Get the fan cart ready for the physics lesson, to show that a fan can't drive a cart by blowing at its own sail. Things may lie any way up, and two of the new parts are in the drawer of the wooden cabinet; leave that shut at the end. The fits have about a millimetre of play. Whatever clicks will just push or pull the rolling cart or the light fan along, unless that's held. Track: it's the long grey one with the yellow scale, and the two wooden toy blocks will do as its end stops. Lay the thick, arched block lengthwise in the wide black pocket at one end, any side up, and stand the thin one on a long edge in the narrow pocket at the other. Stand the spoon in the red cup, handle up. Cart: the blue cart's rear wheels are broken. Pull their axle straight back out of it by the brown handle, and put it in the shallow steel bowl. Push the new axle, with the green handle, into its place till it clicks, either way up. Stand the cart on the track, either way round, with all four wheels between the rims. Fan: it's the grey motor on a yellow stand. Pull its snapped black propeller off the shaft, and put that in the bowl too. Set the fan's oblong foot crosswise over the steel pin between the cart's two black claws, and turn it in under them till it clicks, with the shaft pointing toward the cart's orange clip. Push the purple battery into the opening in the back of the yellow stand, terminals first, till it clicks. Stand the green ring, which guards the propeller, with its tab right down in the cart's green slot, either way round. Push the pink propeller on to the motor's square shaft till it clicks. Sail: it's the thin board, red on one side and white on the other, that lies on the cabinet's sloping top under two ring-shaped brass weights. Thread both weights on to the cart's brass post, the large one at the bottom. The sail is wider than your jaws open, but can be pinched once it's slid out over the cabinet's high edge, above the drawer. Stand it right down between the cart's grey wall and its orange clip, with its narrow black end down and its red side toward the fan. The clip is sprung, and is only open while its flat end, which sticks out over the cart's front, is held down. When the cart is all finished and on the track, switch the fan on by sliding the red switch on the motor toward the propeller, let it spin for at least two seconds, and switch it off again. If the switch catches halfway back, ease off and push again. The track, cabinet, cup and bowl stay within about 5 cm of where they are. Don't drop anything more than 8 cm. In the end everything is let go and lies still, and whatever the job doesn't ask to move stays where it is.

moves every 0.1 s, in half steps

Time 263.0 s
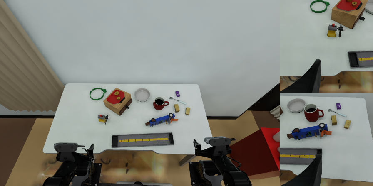C555 R577683305493562578600501509100 L429682298501562578600500499100

R499514518488500501500
R500530536478500499500
R500556568460500498500
R500572594448502499500
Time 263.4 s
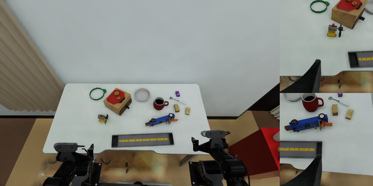C555 R576688309492572569600502509100 L429682298501562578600500499100

R492578605446500497500
R484576607450498497500
R462566604464492498460
R446558601476486497460
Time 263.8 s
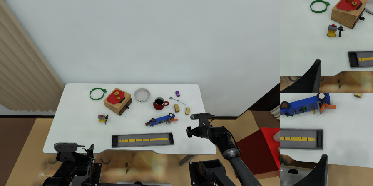C555 R573704326492592539599504510076 L429682298501562578600500499100

R421550593492480498460
R405546588500476500469
R393544583506472502483
R387542581510472501495
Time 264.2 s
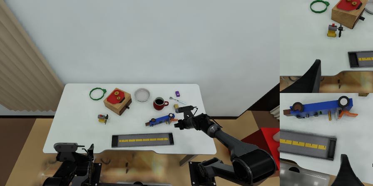C555 R558713339488594533597504523037 L429682298501562578600500499100

R383542579512470501500
R383540579512470503500
R381542579510470503500
R380542577510468503500
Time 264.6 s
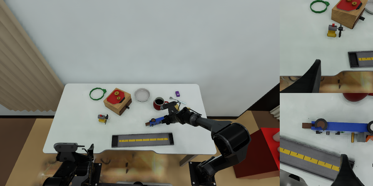C555 R539721351482592534592504539037 L429682298501562578600500499100

R378542575510468503500
R378544573510466503500
R378544573510468503500
R378544571510468503500
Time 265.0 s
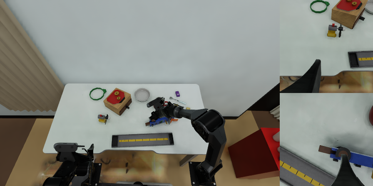C555 R520730363475591534583503555037 L429682298501562578600500499100

R378544569508468504500
R378544569508468504500
R380544567508468504500
R382546565506468502500
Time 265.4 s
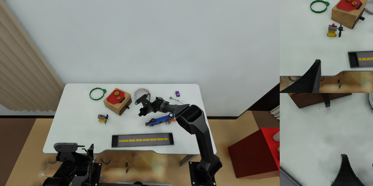C555 R503737374468589533574502567037 L429682298501562578600500499100

R385546561506470502500
R387544559506470502500
R403538550504474502500
R418532541504476500500
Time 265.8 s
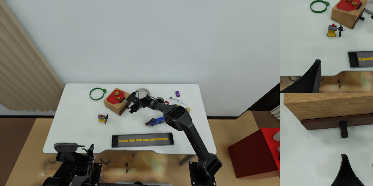C555 R483746386461587530561500579037 L429682298501562578600500499100

R443522525502484500500
R461514514500488500500
R476506505500494500500
R486502501
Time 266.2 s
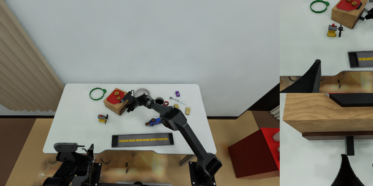C555 R477749389460587528556500583037 L429682298501562578600500499100

R492498498
R494498498
R494498500
R494498498
R494498498
R494498498
R494498498
R494498498
R494498498
R494498500
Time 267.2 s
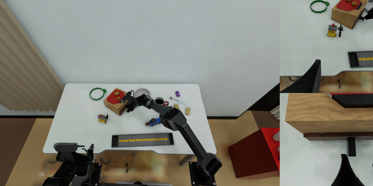C555 R477749388459587528556500583037 L429682298501562578600500499100

R496498500
hold
hold
hold
R494510502
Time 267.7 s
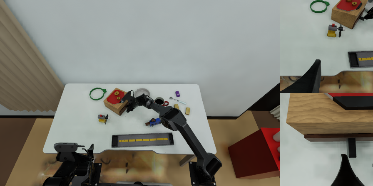C555 R476749389459587528556499583037 L429682298501562578600500499100

R488520503
R484532505
R482538507
R484534507
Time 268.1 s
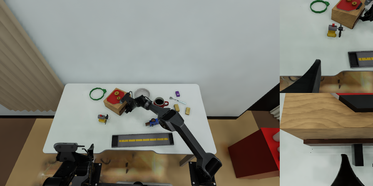C555 R474754389459587527555500583037 L429682298501562578600500499100

R489526509
R494516506
R496510504
R498504504
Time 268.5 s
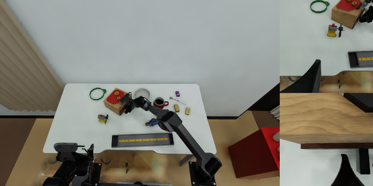C555 R472757390459587527555500583037 L429682298501562578600500499100

R500502504
R500502502500500500463
R500502502500500500463
R502502502500500500479
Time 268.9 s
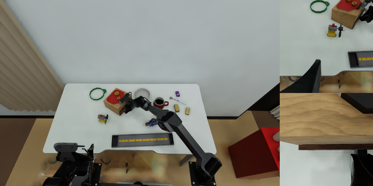C555 R472757390459587527556500583012 L429682298501562578600500499100

R500502500500498498489
R500502500500500498489
R500502500500500500489
R510502493
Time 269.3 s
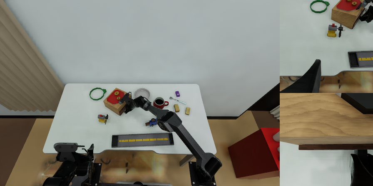C555 R472757390459587527556500583012 L429682298501562578600500499100

R519502487
R537504478
R548504469
R556506465
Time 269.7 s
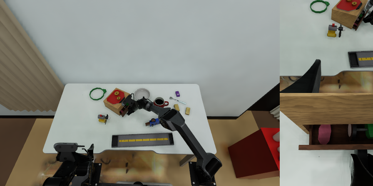C555 R478757386459587527556500583012 L429682298501562578600500499100

R560504462
R560506462
R560506462500500498490
R558506464
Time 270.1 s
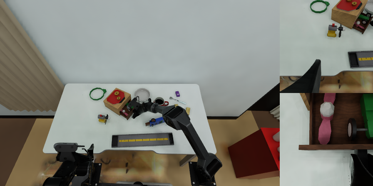C555 R486757381459587527556500583012 L429682298501562578600500499100

R556506465
R552506467
R546504471
R537504476
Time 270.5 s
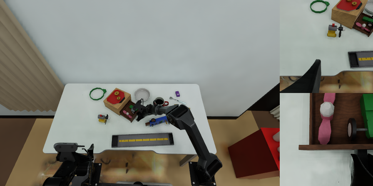C555 R494757375459587528556500583012 L429682298501562578600500499100

R533504480
R523504487
R513502491
R510502495500500498517
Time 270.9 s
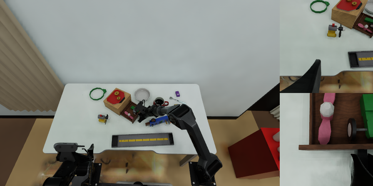C555 R497757374458586528556500583013 L429682298501562578600500499100

R510502497500500498517
R510502495500500498514
R508500498
R508500498
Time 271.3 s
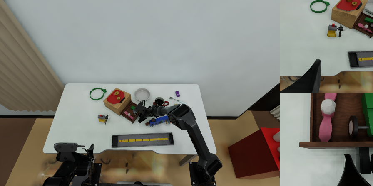C555 R497758373459587528555500583029 L429682298501562578600500499100

R506498500
R506498500
R512490495
R516482493
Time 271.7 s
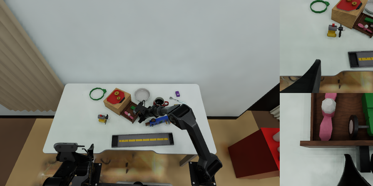C555 R497758373459587527555500584029 L429682298501562578600500499100

R523464489
R529450486
R525456488
R524466493
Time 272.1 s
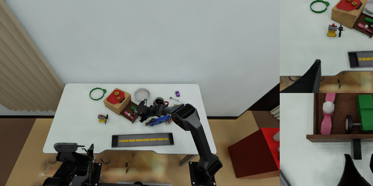C555 R500750371459586529555499583029 L429682298501562578600500499100

R518484495
R512494495
R510498495
R508498496
R508498498
R508498498
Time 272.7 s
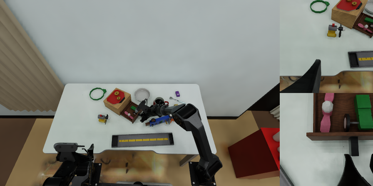C555 R501749371459587529555499583029 L429682298501562578600500499100

R508498498
R508498498
R508498498
R508498498
R508498498
R508498498
R508498498
R508498498
R506496498
R506498498
R506498500
R506498500
R506498500
R506498500
R506498500
R504498498
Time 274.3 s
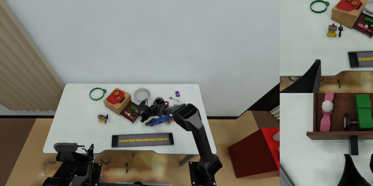C555 R501749371459587528555499583029 L429682298501562578600500499100

R504498498
R504500500
hold
hold
R522492493496502500500 L501514520490500501500
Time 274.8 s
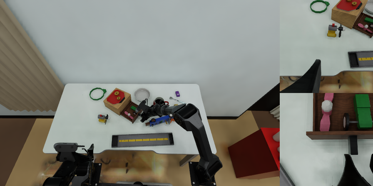C555 R502749370459587528556499583029 L429682298501563578600500499100

R539484486492506498500 L500530538480500501500
R573468474488512499500 L500554572462500500500
R598458466484518499500 L502570598450500499500
R614452461482522499500 L507578612448500501500
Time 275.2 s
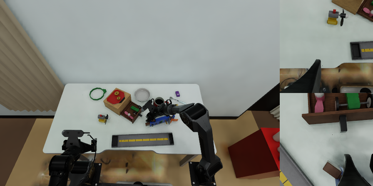C555 R514743366461589525562505579029 L429691309501580560600500499100

R616450459482524499500 L511580614450502501500
R616450457484526499500 L528576604458508503500
R616452457484526497500 L546568595468516502500
R618452457486528497500 L577556584482526501460
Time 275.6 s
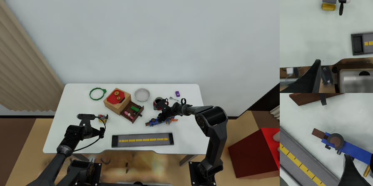C555 R531735360465591523571510569029 L433704323502592538600500494100

R618452457486532497500 L597550574492534500460
R618452455488534495500 L614546565498540500462
R618454455490536495500 L624544561502542500481
R620458455492538492500 L630544556504544498493
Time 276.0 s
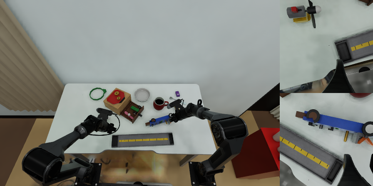C555 R553724353472593524585513551029 L453714334509595531595501470048

R620462455491540490500 L633544554504546498500
R622472455489544489500 L633544554504546498500
R623480455487548489500 L635544552506548498500
R623492455485550487500 L635544552504548498500
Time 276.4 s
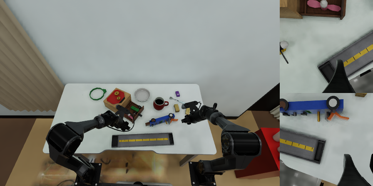C555 R571719346482595524595510531029 L471721342516595528586501448048

R622498455483550487500 L635546550504548498500
R606500460483542487500 L635546548502548498500
R590502465483536489500 L635546546502548498500
R563502474485526489500 L635546544502546496500
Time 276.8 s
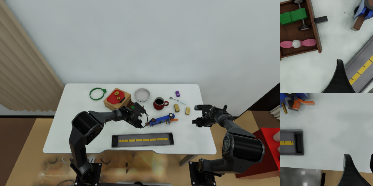C555 R590719339495598517600504503029 L496731351525594523566501425048

R543498485487518491500 L635548542500546498500
R524498497494510492500 L631550538500546500500
R514500501496504496500 L626548535498548500500
R506502502 L608542528498542500500
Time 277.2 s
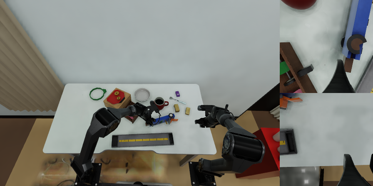C555 R594718337500599513600500498029 L517739359531594517544501410048

R504502504 L591534521498536500500
R502502504 L565524512498524500500
R502502504 L546516505498516500500
R502502504 L526508498498510500500
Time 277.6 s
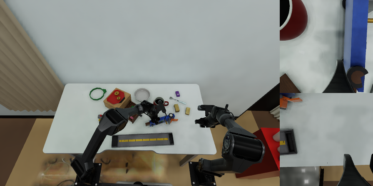C555 R594718337500599513600500498029 L526744362533594512532501405048

R502504504 L514502495
R502504504 L510500493
R502504504 L508500494
R502502502 L508500494
R502502502 L508500494
R502502504 L508500494
R502502504 L508500494
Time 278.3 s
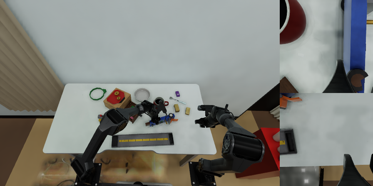C555 R594719337500599513600500498029 L527744362533594511530501405048

R502502504 L506500496
L504500498
hold
hold
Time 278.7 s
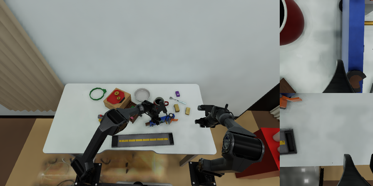C555 R594719337500599513600500498029 L528744362533594511530500405048

hold
hold
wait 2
L504510500
L510522501
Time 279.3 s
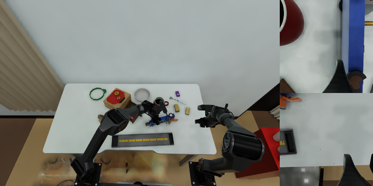C555 R594719338500599512600500498029 L528745362533594511530500405048

L514534503
L516538505
L516532507
L514526507
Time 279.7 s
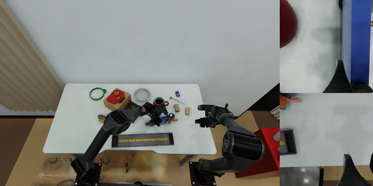C555 R594719338500599512600500498029 L530751362532594509529499404048

L512516507
L510510507
L506504508
L504500508
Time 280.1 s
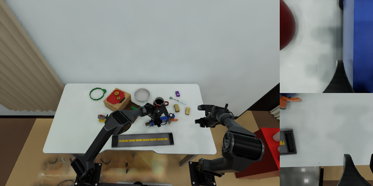C555 R594719338500599512600500498029 L531753362532594509529499404048

L504498506502498498460
L504498506502498498460
L504498506502498498468
L502498504502498498478
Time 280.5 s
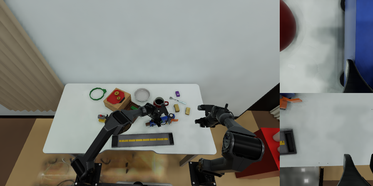C555 R594719338500599512600500498029 L531753362532594510529500404023

L502496504502498498478
L502496504502498498478
L502488504
L502478504
L502460504
L502442504
L502438504
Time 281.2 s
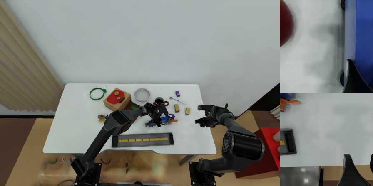C555 R594719338500599512600500498029 L530753361531595507529498404023

L507438510506498496490
L509448513508498496490
L509460513508498496490
L509466513508498496490
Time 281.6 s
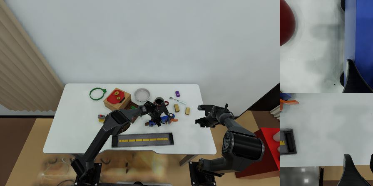C555 R594719338500599512600500498029 L530749361530595507529498404023

L511464515508498494490
L511464515508498494490
L511464515508500494490
L511464515508500494490
L511466515508498494490
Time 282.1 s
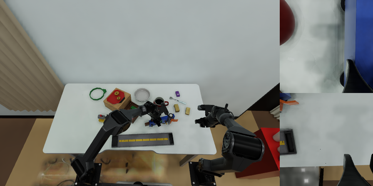C555 R594719338500599513600500498029 L530749360530595507529497404023

L511464515508498494490
L513464517508498494490
L511464517508498494490
L513464517508498494490
L513464517510498493490
L513464517510498493490
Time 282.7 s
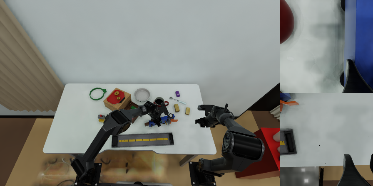C555 R594719338500599513600500498029 L530749360529595506529497404023

L513464519510498491490
L513464519510500491490
L513464519510500491490
L513464519508498492490
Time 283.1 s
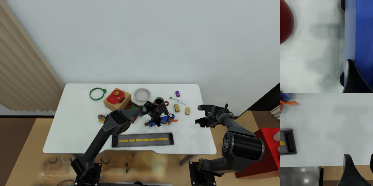C555 R594719338500599513600500498029 L530749360529595506529497404023

L513464519508498492490
L513464519508498492490
L513464519508498492490
L513464519508498492490
L513464519508498492490
L513468517508498494490
